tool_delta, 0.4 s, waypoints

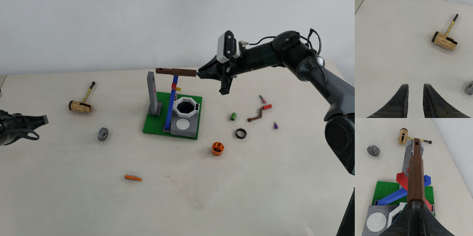R 73 480 484, -82 54 20, 15 -15 98, 10. L -382 479 307, -24 74 63, 95 3 32, 17. Camera 714, 0 83 56, 100 0 0

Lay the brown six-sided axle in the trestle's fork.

R482499512500501499490 L500500500500500500499
